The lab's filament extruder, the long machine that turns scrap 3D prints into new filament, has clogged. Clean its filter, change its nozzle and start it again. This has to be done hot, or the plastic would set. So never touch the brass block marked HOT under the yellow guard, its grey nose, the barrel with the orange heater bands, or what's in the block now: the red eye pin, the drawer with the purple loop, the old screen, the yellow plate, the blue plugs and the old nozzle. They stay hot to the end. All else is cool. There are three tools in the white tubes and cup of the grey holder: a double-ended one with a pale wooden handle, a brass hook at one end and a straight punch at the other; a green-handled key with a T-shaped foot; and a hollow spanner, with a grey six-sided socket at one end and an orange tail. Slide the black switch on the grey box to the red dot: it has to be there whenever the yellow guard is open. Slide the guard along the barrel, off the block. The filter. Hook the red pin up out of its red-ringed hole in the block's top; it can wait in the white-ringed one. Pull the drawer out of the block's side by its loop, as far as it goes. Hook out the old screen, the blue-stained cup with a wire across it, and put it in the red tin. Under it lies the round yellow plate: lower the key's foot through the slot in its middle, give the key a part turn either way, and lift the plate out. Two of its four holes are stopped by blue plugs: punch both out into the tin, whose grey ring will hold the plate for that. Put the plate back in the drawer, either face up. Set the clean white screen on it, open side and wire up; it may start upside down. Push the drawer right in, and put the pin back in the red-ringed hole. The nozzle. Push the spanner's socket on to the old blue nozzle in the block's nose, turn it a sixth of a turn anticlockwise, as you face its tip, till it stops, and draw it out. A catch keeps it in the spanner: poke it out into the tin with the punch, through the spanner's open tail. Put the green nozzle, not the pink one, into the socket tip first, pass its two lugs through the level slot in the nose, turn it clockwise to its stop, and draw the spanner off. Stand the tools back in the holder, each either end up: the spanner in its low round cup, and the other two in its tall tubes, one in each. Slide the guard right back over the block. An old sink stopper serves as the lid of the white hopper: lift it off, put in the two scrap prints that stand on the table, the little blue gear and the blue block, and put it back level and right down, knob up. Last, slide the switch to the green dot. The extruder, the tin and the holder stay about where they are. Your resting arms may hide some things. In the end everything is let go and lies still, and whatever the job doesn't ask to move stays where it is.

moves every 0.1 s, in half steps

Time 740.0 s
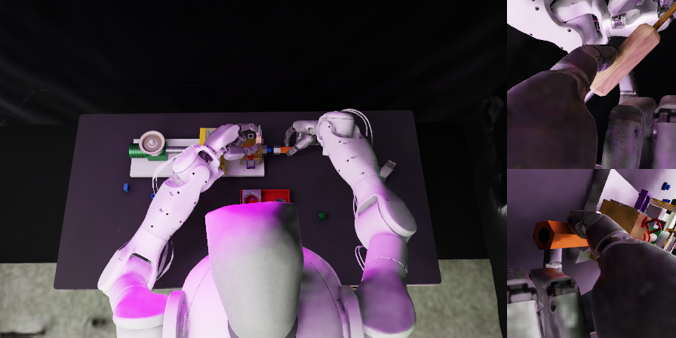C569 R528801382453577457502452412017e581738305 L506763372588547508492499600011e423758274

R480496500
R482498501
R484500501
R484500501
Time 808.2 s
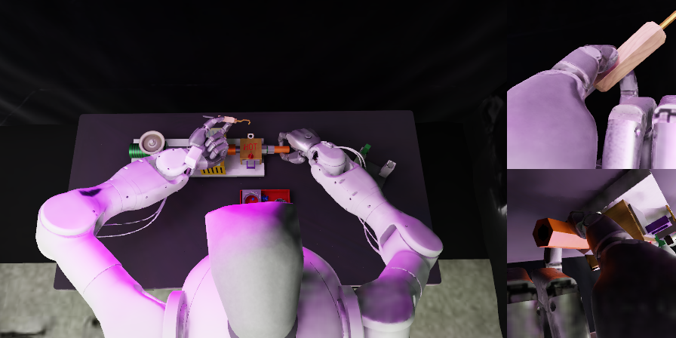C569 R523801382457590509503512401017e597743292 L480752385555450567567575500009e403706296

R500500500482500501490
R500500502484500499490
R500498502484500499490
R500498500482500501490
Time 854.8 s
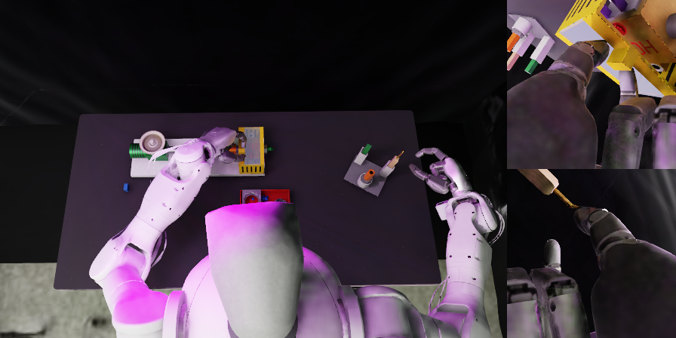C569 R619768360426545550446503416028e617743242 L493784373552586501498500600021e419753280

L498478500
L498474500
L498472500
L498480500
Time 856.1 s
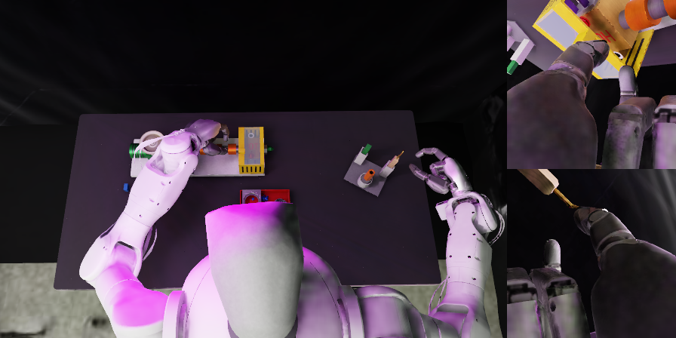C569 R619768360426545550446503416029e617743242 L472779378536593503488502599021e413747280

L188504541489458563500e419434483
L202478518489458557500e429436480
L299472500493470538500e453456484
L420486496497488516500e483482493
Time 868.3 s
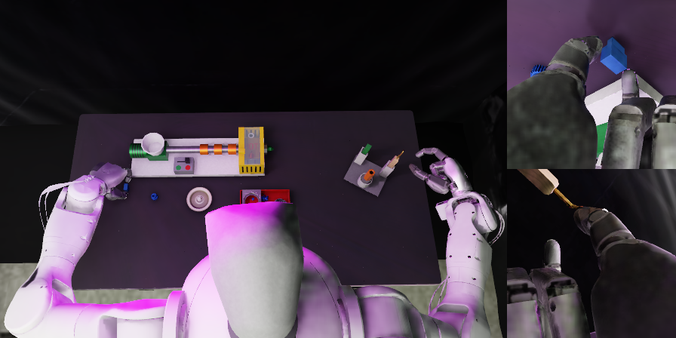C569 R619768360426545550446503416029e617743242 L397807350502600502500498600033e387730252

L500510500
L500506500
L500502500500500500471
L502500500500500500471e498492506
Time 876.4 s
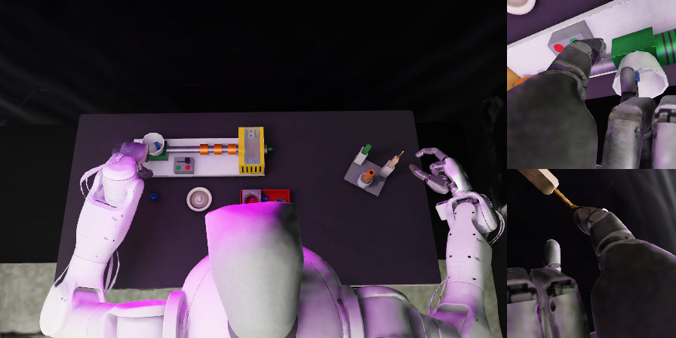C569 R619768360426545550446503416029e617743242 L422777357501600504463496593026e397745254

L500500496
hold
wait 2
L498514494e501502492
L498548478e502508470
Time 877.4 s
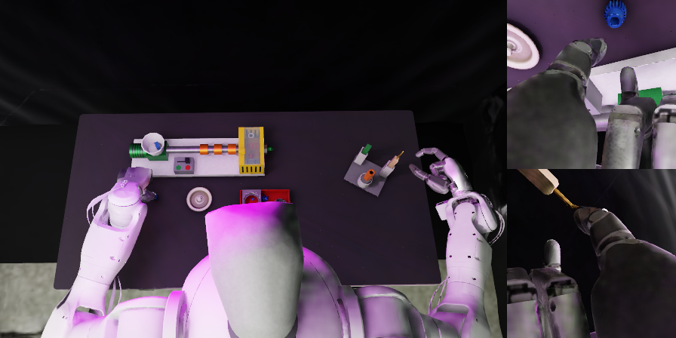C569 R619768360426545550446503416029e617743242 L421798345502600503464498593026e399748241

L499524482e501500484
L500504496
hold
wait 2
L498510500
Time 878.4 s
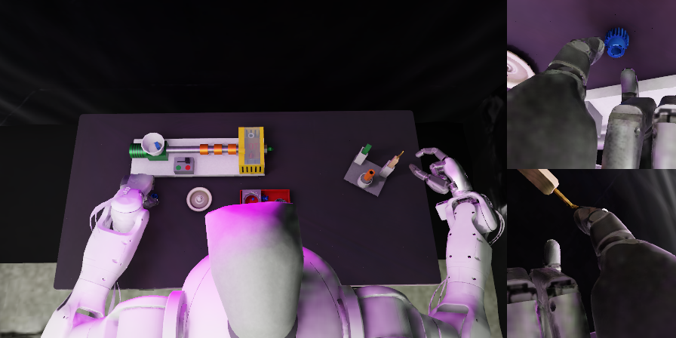C569 R619768360426545550446503416029e617743242 L421805343503600502464499593030e398747240

L498516500
L500518500
L500514500
L502512500
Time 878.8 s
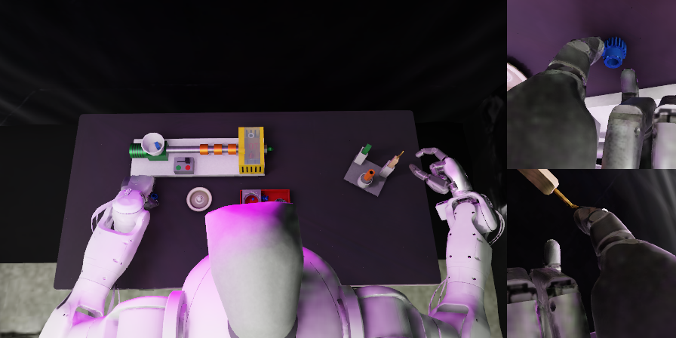C569 R619768360426545550446503416029e617743242 L420808343502600502464499593030e398747240

L502512500e493492507
L500510500e489488507
L498504500
L500502500500500500468
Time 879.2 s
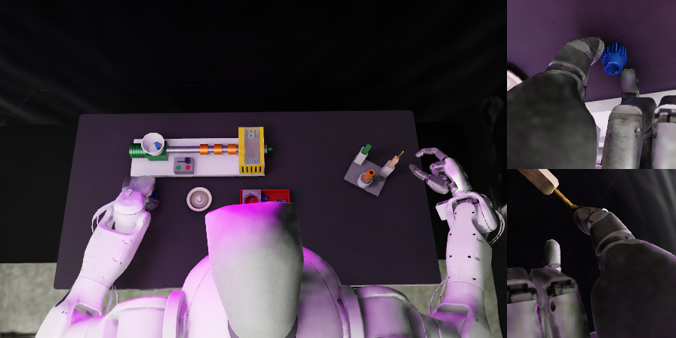C569 R619768360426545550446503416029e617743242 L421810343502600502464499593023e397745241

L500500500500500500468
L500500500500500500486
L500500500500500500486
L500500500500500500486
L500494500
L500488500
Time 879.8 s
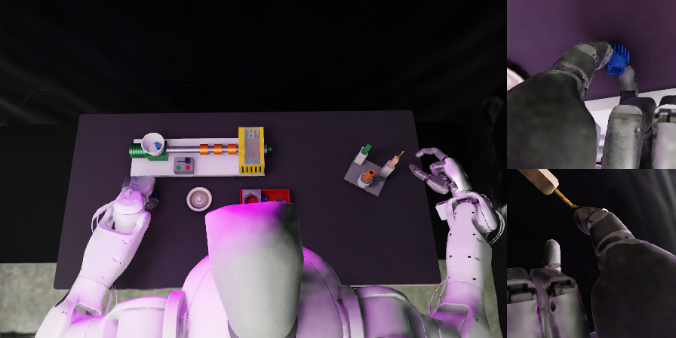C569 R619768360426545550446503416029e617743242 L421809343502600502464499593017e397745241

L500480500
L500474500
L500474500
L498480500
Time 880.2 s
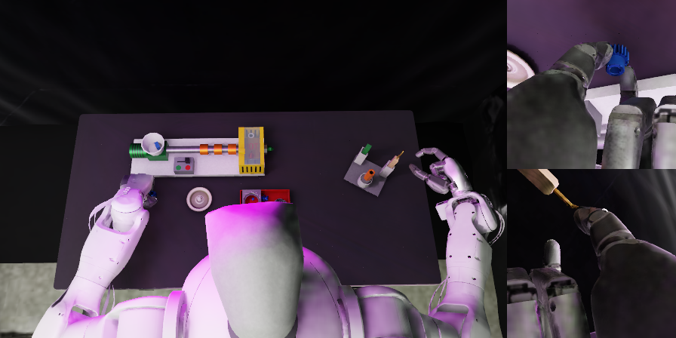C569 R619768360426545550446503416029e617743242 L421804343502600502464499593017e396744241

L498484500
L500492500
hold
hold
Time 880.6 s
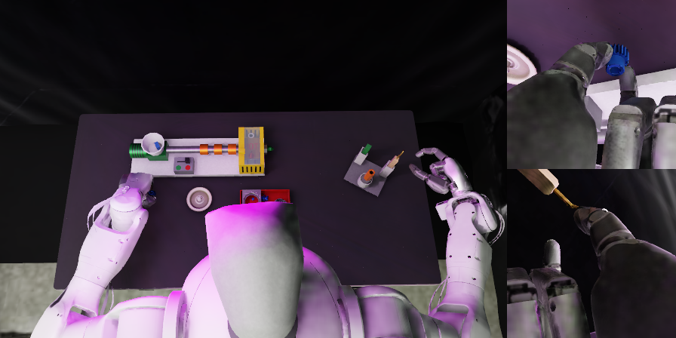C569 R619768360426545550446503416029e617743242 L421802343502600502464499593017e395743241

hold
L499484510e499500508
L497446534e496496528
L497402556e494492548
L497378560e494486556
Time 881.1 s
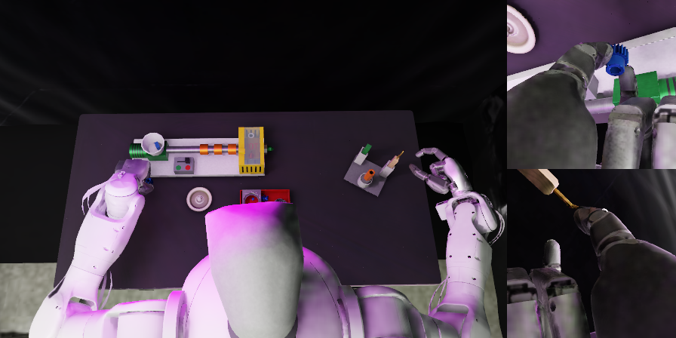C569 R619768360426545550446503416029e617743242 L420788351502600502464499593017e394742247

L496384548e492484550
L498420528e496486530
L499468510e497494510
L500494502
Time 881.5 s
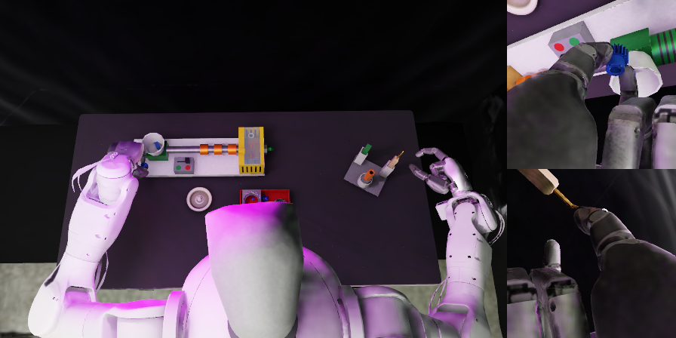C569 R619768360426545550446503416029e617743242 L420775356502600503464498593016e394740254

hold
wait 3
L499506510502500498490e502500504
L497516538502498496490e508504527
L497524568500498496490e518506556
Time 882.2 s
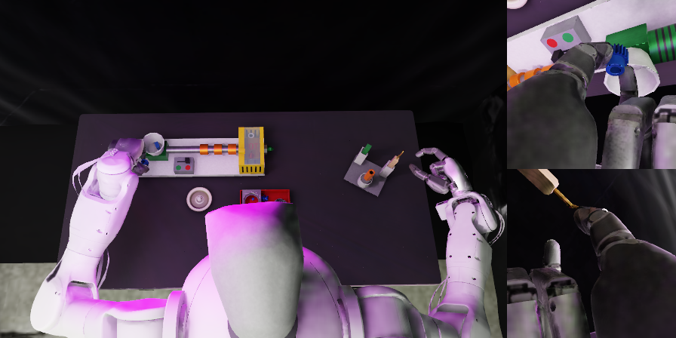C569 R619768360426545550446503416029e617743242 L419777362504600503463499593016e395740258

L499526588502500496490e522500574
L501520592e524492578
L500510578504502502490e521486568
L498500552e514488545
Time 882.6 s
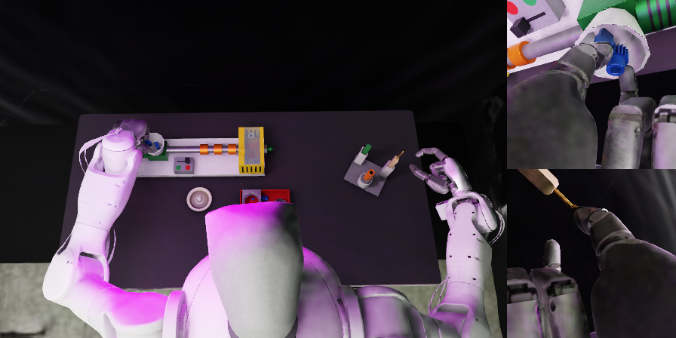C569 R619768360426545550446503416029e617743242 L419781378504600505463497593016e399739272

L498498522e507494519
L502498504
hold
hold
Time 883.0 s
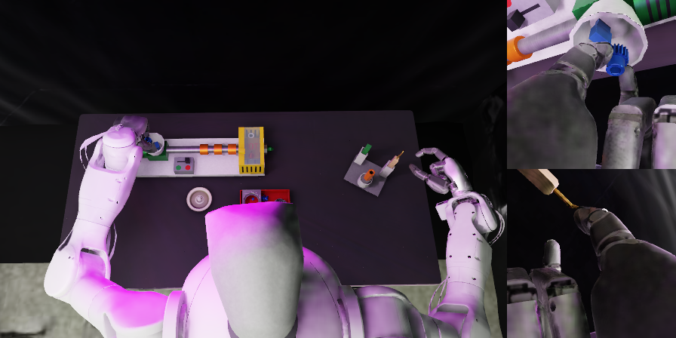C569 R619768360426545550446503416029e617743242 L419781380504600505464497593016e399739274

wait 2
L500506502500500502490
L500514502
L500518500
L500520500
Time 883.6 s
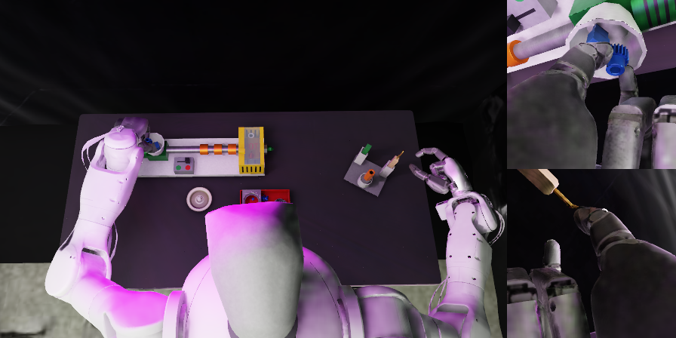C569 R619768360426545550446503416029e617743242 L419784380503600505464497593016e400739274

L500512500
L502508500498502500506
L502508500
L500506500
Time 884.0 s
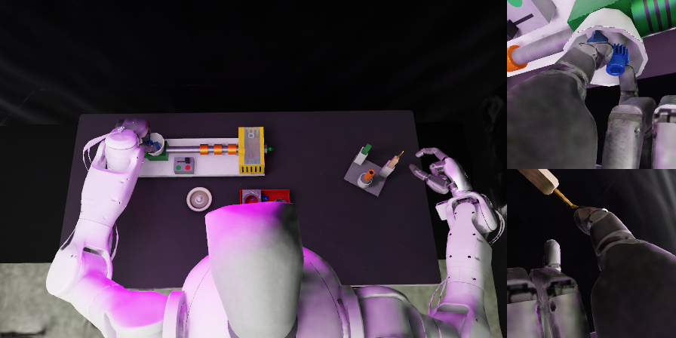C569 R619768360426545550446503416029e617743242 L419786380503600504464497593016e400740274

L500504500
L502502500500500500514
hold
L500500500500500500496
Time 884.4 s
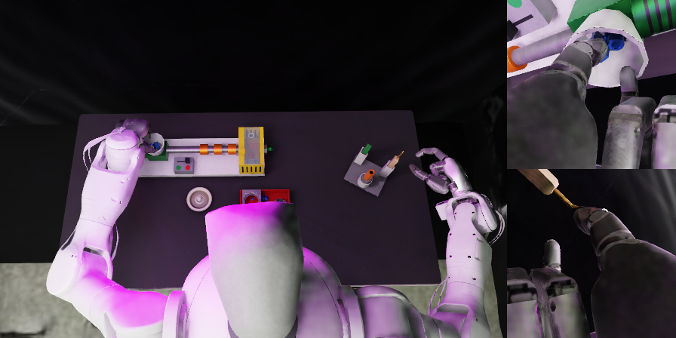C569 R619768360426545550446503416029e617743242 L419786380503600504464497593023e400740274

L500500500500500500490
L500500500500500500495
hold
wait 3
L500498500
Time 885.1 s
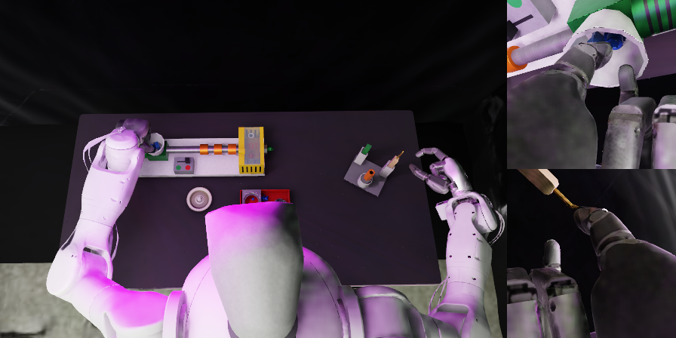C569 R619768360426545550446503416029e617743242 L419786380503600504464498593016e400740274

L500494500500500500511
L500492500500500500511
L500482500500500500506
L500474500
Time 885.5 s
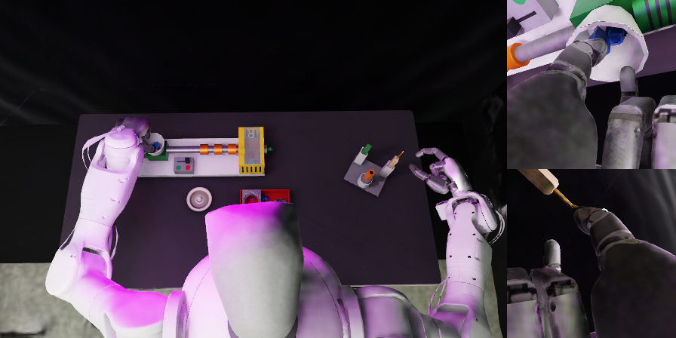C569 R619768360426545550446503416029e617743242 L419783380503600504464498593025e400739274

L500478502
L500480502
L500476500
L498484500
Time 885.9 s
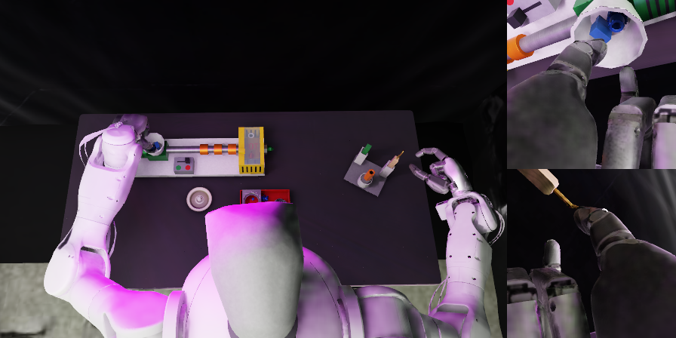C569 R619768360426545550446503416029e617743242 L419779380503600504464498593025e399738275

L498496500e494490500
Le494492500
hold
hold
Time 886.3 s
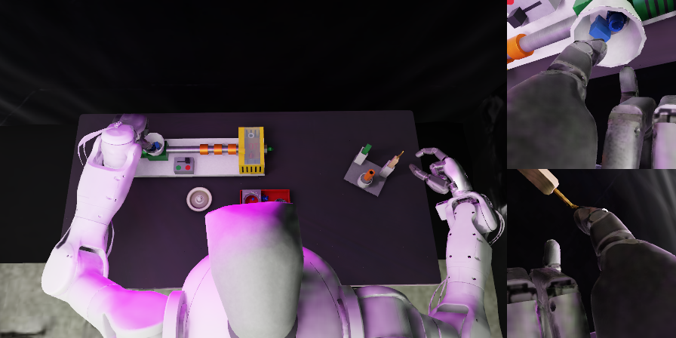C569 R619768360426545550446503416029e617743242 L419779380503600504464498593025e399737274

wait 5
L513500491500502500500e500504494
L543504467498510502500e497510482
L571506440498518506500e495516467
L582504424498522506500e493518461
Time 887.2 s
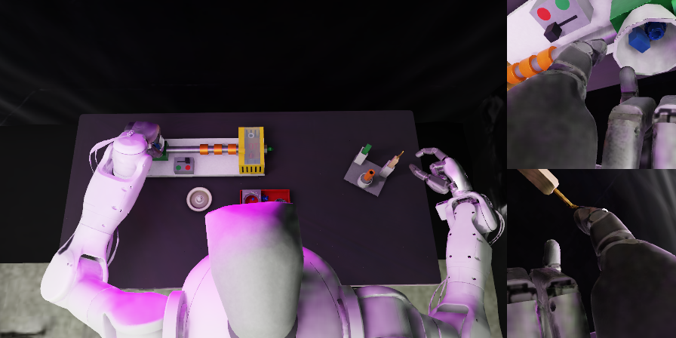C569 R619768360426545550446503416029e617743242 L430779371501600503473498596025e398739270

L574500426498522506500e495516463
L546498450498514504500e498510476
L518500479e499504490
L502500496
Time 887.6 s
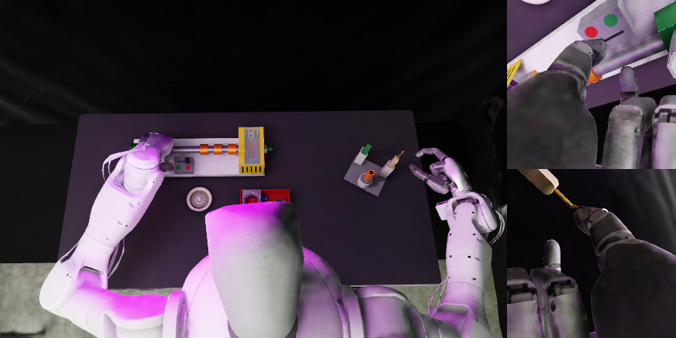C569 R619768360426545550446503416029e617743242 L438779363499600502481498598025e397741265

hold
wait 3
L511516489500502500500e501506492
L539556463500510500500e504518474
L568592429500518500500e508528454
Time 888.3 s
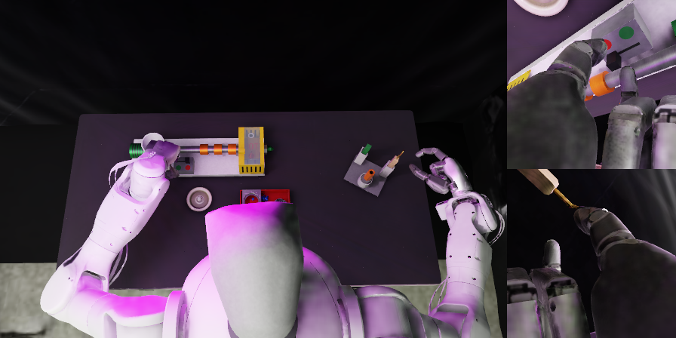C569 R619768360426545550446503416029e617743242 L443787358499600502486498599025e398743262

L586604405498522498500e508530445
L584588404498520494500e508526446
L557552434498512494500e507516462
L522520472e503506484
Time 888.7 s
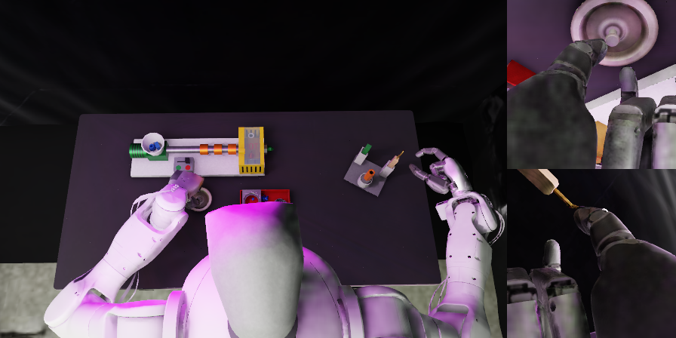C569 R619768360426545550446503416029e617743242 L457802342503600501498499600025e399748253

L504504496
L500500502
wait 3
L500510500
L502520498
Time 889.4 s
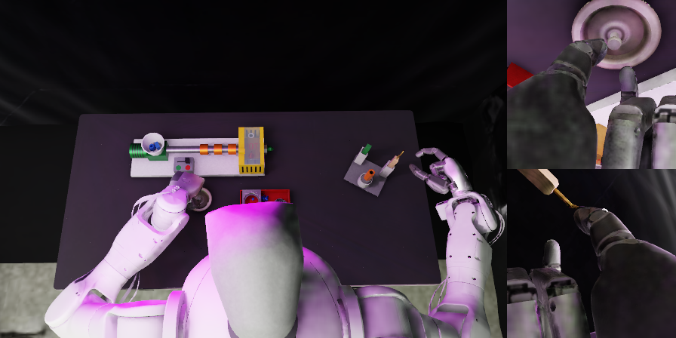C569 R619768360426545550446503416029e617743242 L457803342502600501498499600025e400748253

L502524498
L502522500e495492508
L502516500e491488511
L498514500
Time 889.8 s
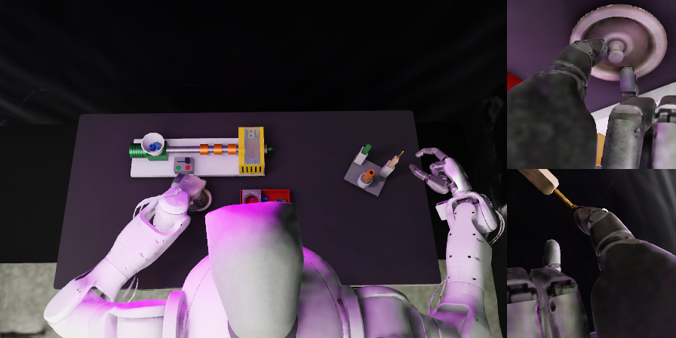C569 R619768360426545550446503416029e617743242 L458807342503600501498499600025e399747254

L498516500
L500510500
L502506500
L502506500
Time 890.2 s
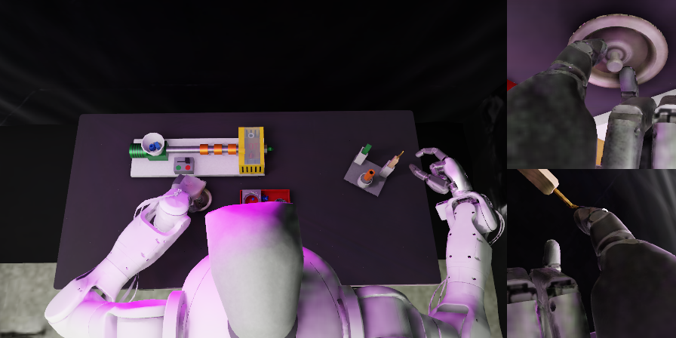C569 R619768360426545550446503416029e617743242 L458809342502600501498499600025e399748254

L500504500500500500474e493490507
L500502498500500500474e491490507
L498500500500500500492
L500500500500500500492
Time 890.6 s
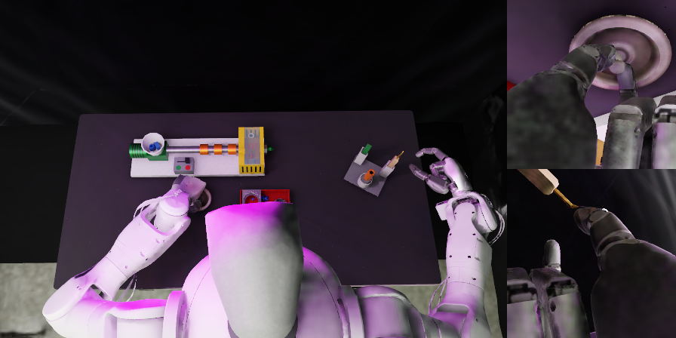C569 R619768360426545550446503416029e617743242 L458810342502600501498499600010e398746255

L500500500500500500492
L500494500
L500486500
L500478500
L500474500
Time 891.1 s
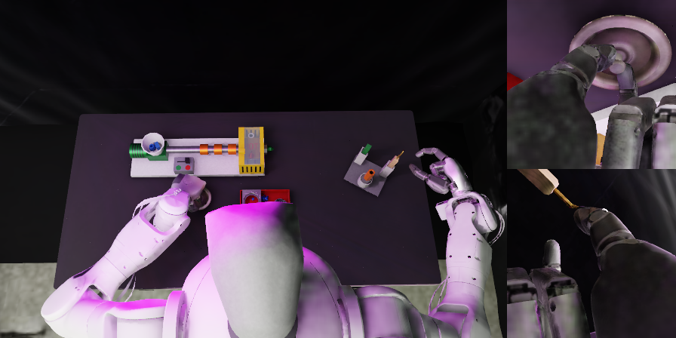C569 R619768360426545550446503416029e617743242 L458806341503600501498499600010e398746255

L498474500
L498480502
L500484502
L500490500
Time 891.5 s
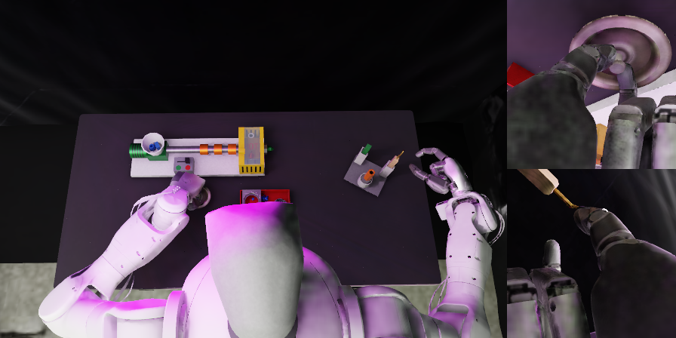C569 R619768360426545550446503416029e617743242 L458802342503600501498499600010e397745255

hold
hold
hold
L482472521500494500493e495494508
L445404564502484500493e490478525
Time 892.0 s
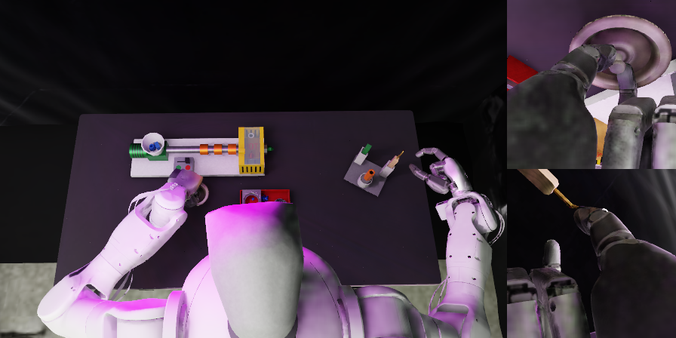C569 R619768360426545550446503416029e617743242 L455797345503600501494499600010e396744256

L423346586504480500493e485466537
L441366561506486498493e488472529
L476440524504494498493e493486509
L496490504
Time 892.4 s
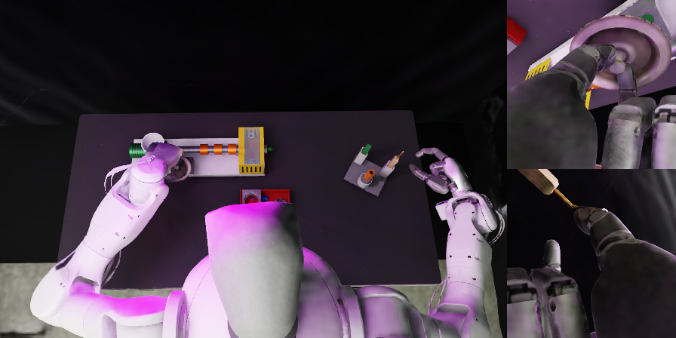C569 R619768360426545550446503416029e617743242 L445777355503600504486497599010e394739261

hold
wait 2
L489502513500496500493e502500506
L462506545502488498493e507502519
L433508581504482498493e513504533
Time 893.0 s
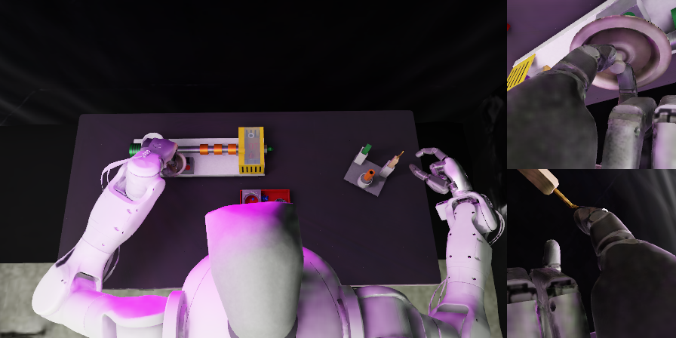C569 R619768360426545550446503416029e617743242 L439778362503600505480496598010e395739264

L416508598504478498493e518502546
L414506593504476496493e520498548
L428504574502480496493e517496541
L454502546502488498493e512496529
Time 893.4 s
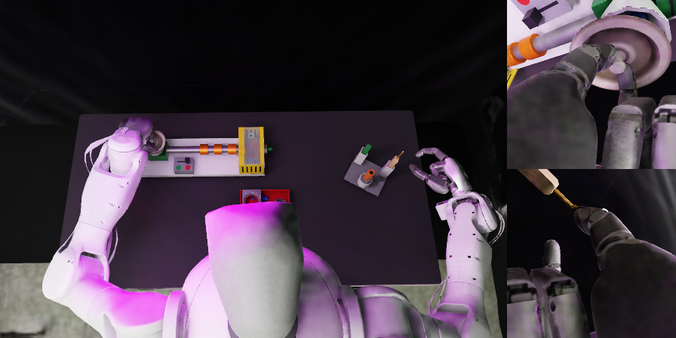C569 R619768360426545550446503416029e617743242 L423779379504600507465495593010e399739272

L484500519e505498512
hold
hold
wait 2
L500506500496500502493
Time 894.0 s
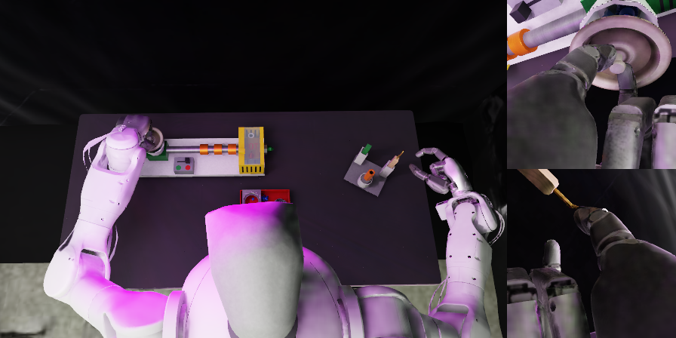C569 R619768360426545550446503416029e617743242 L422779380504600507464495593010e399739274

L502514500492500501493
L502520502492500501504
L502522502494500502500
L500514500
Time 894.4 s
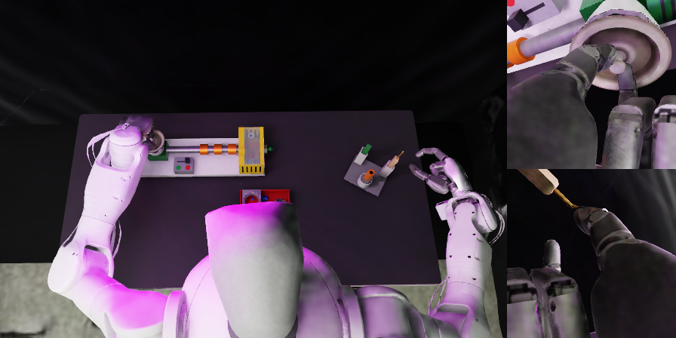C569 R619768360426545550446503416029e617743242 L422783381503600503464499593010e401739276

L500512498498500502506
L500516500
L500514500
L500508500
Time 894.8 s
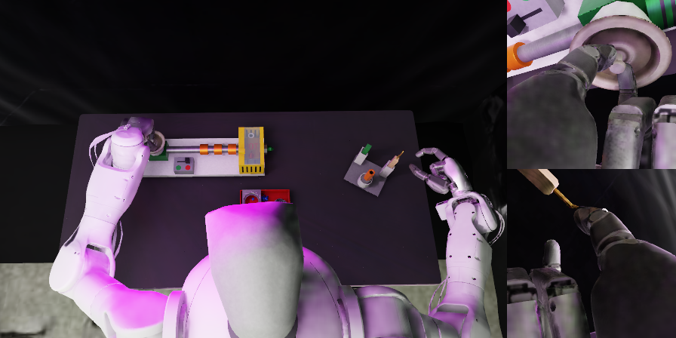C569 R619768360426545550446503416029e617743242 L422785381502600502464499593010e401740276

L500504500500500500514
hold
L500504498500500500496
L500504498500500500491
